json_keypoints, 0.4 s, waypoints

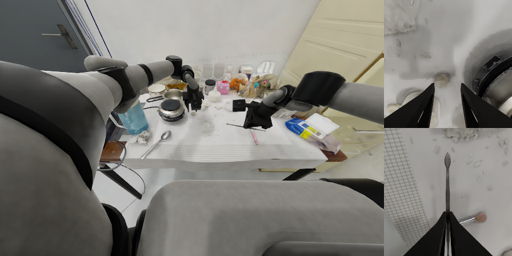R 401 -169 76, 21 20 -96, 97 -19 17, 5. L 561 60 37, -1 2 -100, -15 99 3, 39. Base. Camera 61 59 413, 69 0 -72, 1 -100 0
{"right": {"points": [376.0, -193.1, 190.6, 388.4, -166.1, 73.6, 412.9, -170.9, 77.9]}, "left": {"points": [563.0, 56.8, 157.1, 556.9, 88.6, 37.9, 565.5, 30.8, 36.4]}, "base": [0.0, 0.0, 0.000]}

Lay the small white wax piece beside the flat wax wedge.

{"right": {"points": [376.2, -193.2, 190.5, 390.7, -166.4, 74.0, 410.1, -170.0, 77.4]}, "left": {"points": [566.5, 53.3, 155.8, 562.3, 86.0, 36.6, 570.6, 26.5, 35.1]}, "base": [0.4, -0.1, 0.000]}
